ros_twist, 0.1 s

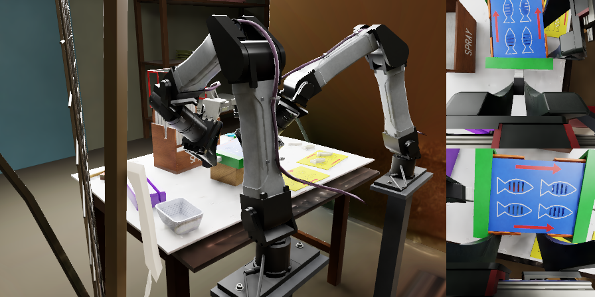R 275 38 75, 65 11 -75, 19 -98 1, 82. L 333 152 101, 6 -77 -64, -100 -7 -2, 22. Camera -345 777 427, 68 -67 -31, -71 -71 -1

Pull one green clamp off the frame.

right_twist: {linear: {x: 0.000, y: 0.000, z: 0.000}, angular: {x: 0.00, y: 0.00, z: 0.00}}
right_gripper: {position: 0.087}
left_twist: {linear: {x: 0.013, y: 0.013, z: 0.003}, angular: {x: 0.01, y: -0.03, z: -0.21}}
left_gripper: {position: 0.007}
